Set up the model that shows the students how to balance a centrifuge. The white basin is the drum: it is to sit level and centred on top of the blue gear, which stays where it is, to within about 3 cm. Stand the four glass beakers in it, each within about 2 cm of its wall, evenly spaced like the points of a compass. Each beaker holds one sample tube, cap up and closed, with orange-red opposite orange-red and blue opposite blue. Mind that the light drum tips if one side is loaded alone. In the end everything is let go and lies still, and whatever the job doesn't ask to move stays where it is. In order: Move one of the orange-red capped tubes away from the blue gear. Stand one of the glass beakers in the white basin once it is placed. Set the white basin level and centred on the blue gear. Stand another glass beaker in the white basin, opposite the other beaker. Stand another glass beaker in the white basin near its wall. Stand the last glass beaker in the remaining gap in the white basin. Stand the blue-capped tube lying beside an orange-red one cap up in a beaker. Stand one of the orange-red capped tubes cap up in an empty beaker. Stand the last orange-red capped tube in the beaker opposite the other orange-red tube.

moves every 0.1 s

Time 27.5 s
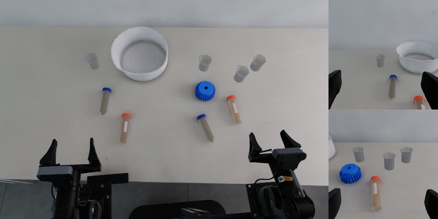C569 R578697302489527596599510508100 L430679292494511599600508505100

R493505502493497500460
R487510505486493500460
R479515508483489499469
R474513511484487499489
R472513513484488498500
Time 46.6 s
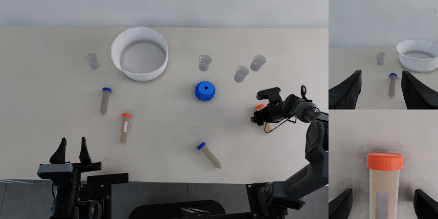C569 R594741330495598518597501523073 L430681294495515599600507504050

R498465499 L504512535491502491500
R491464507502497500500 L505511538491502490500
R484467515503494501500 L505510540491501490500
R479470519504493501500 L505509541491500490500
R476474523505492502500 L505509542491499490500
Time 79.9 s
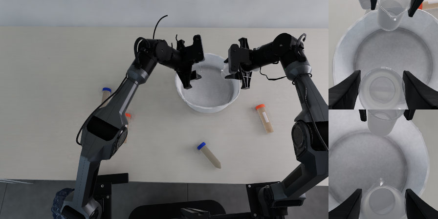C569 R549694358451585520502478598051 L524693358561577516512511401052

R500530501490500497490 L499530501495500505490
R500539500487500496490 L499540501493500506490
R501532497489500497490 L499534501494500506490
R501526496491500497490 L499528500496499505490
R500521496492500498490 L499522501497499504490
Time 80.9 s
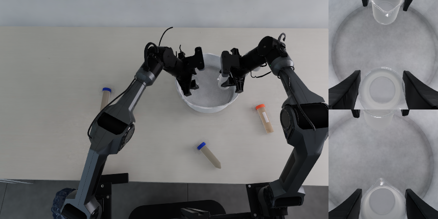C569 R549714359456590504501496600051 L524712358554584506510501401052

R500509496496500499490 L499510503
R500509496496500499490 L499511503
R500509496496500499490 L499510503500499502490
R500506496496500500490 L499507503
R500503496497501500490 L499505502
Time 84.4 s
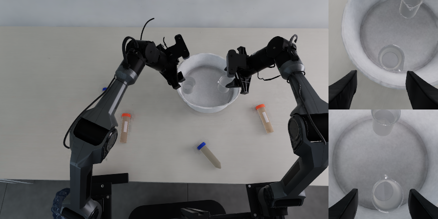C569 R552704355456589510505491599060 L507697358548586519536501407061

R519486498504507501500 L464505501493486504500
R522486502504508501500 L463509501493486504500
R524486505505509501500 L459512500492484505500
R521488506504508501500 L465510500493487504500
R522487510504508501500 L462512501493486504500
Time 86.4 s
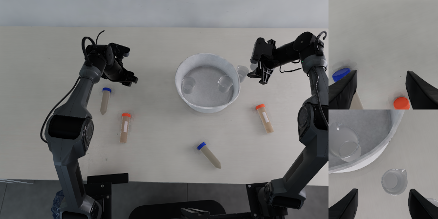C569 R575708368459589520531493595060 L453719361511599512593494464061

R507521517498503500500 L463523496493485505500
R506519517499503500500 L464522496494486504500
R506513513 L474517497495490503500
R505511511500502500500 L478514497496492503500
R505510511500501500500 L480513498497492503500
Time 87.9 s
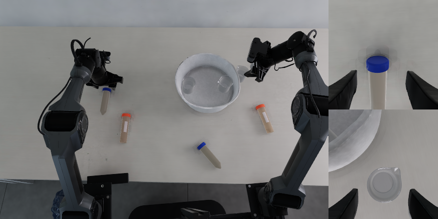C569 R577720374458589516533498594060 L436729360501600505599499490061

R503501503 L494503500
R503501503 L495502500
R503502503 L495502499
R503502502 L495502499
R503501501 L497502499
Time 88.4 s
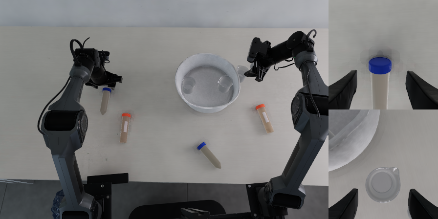C569 R577720374458589516533498594060 L435729360501600505600500490061

R502500501 L498501499
hold
hold
hold
hold
R496509501499500500513
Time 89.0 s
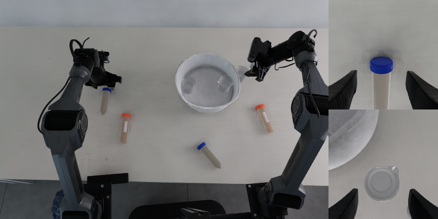C569 R577720375459590516533498594063 L435729360501600505600500490061

R493516502498499500513
R491520503498499500507
R492514503
R491511504
R491509505
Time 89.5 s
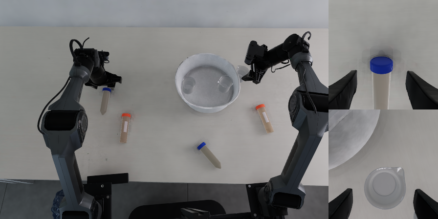C569 R576726375458590513533502594073 L435729360501600505600500491061

R491509505
R491509503
R492509503
R492509502
R491510502
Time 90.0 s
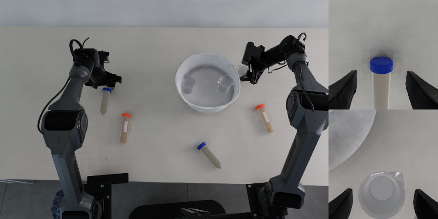C569 R575730376459590513533501594073 L435729360501600505600500491061

R491508501
R492505500
R494503500
R495502500
R494502500
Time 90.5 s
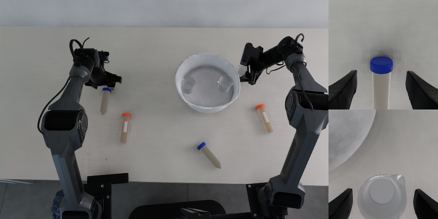C569 R574731376459590513533501594073 L435729360501600505600500491061

R494501500
R495501500
R497501500
hold
hold
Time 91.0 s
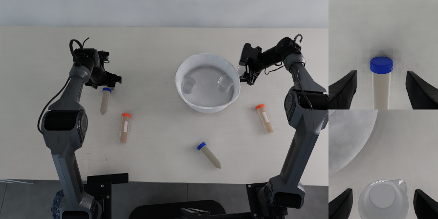C569 R573731376458590514533501594073 L435729360501600505600500491061

hold
R500500500500501500469
R500499500500501500469
R500499500500500500483
R500499500500500500491
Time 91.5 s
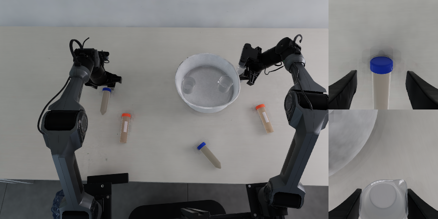C569 R573732376458590514533501594052 L435729360501600505600500490061

R500499500500500500491
R500499501500500500491
R504482502501501500490
R507465504503501499490
R513451510506504498490
R520441516509508497490
R514438517509515496490
R505439514507520496490
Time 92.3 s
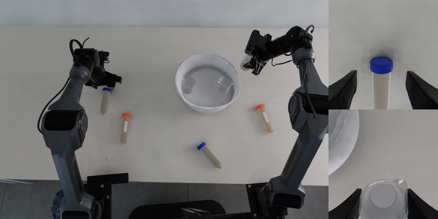C569 R577714381464590525543492590052 L435729360501600505600500490061

R497442511506523497490
R491444511507523499490
R487445511506523501490
R487444513506524502490
R483449511505525503490
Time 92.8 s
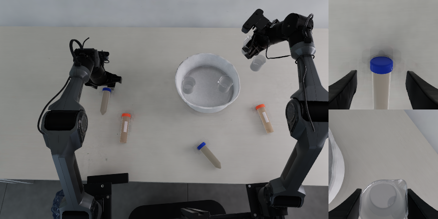C569 R572695387475588540569487571052 L435729360501600505600500490061

R479454507502525504490
R472467504501524505490
R468477502501524506490
R465494499499521506490
R464502498499519505490
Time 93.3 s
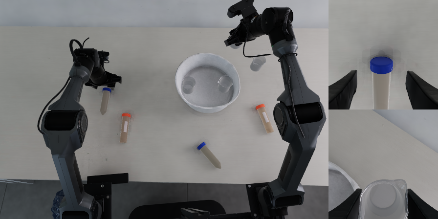C569 R558686388484588545589493546052 L435729360501600505600500490061

R468504499500516505490
R469509496499516504490
R470513492498516504490
R473514491498516503490
R483509495499511502490
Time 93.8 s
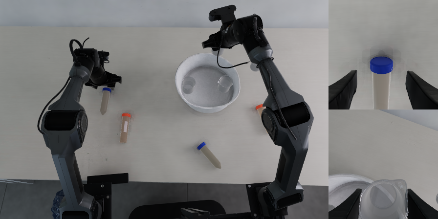C569 R544692384488589544597500526052 L435729360501600505600500490061

R487505494500509501490
R490504493500508501490
R493504493500508500490
R494500494501507500490
R494496495502505500490
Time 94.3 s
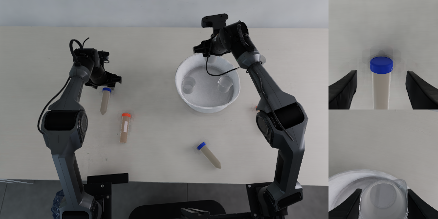C569 R539697380492591541599501516052 L435729360501600505600500490061

R495494496503504501490
R497493497503504501490
R497492498503504501490
R497493498503504500490
R497493498503503500490
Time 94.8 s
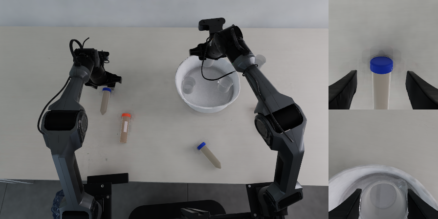C569 R536698377494591540599502511052 L435729360501600505600500490061

R499492500503502500490
R501490502503501500490
R503490504503501500490
R503490504503500500490
R503489504504500500490
R502490503504500500490
R502491503503500500490
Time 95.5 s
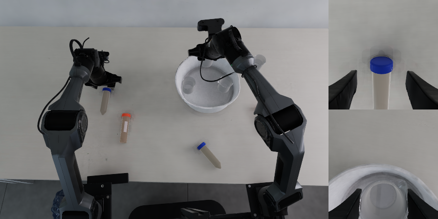C569 R535697377494591542599502510052 L435729360501600505600500490061

R501494502
R501497501
R500498501
R500498501
R500498501
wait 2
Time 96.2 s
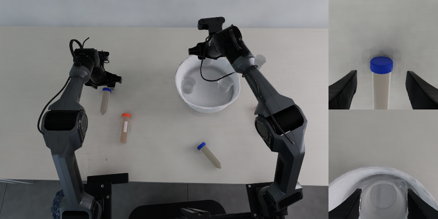C569 R536696377494590543599501511052 L435729360501600505600500490061

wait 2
R500516501
R500531502
R500540502499501500490
R501535501
R500532501
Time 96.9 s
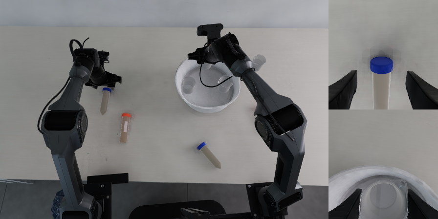C569 R536704378494590544599502510052 L435729360501600505600500490061

R500531501
R500531501
R501529500
R501526500
R501522499
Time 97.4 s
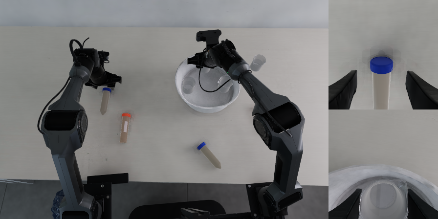C569 R536712378494590544599502510052 L435729360501600505600500490061

R501520499
R501520499
R501520499
R501520498
R501518498
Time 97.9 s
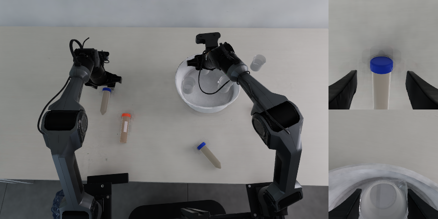C569 R536715378494590544599502510052 L435729360501600505600500490061

R501515498
R501512498
R501511498
R501511498
R501510498
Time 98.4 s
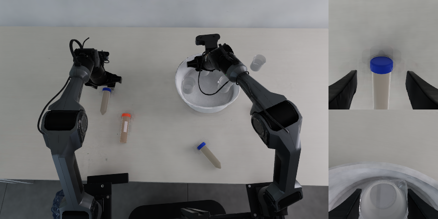C569 R536718378494590543600502510052 L435729360501600505600500490061

R501506498
R500502499
hold
hold
hold
R500500500500500500514
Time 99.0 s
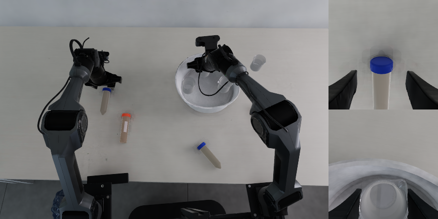C569 R536719378495590542600501510054 L435729360501600505600500490061

R500500500500500500508
hold
hold
hold
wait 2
R500484500
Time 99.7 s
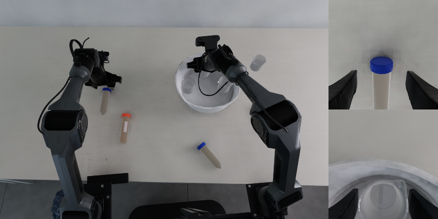C569 R536719378495590543600502510060 L435729360501600505600500490061

R500468499
R513459492498502500500
R525455484497505500500
R536463483496508501500
R542474485496510500500
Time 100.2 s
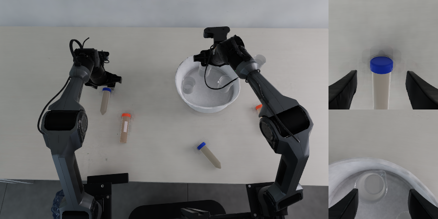C569 R543704375497591542600502504060 L435729360501600505600500490061

R542485486495510500500
R543492491494511500500
R545494495495512501500
R544494498495513501500
R544496501495514501500
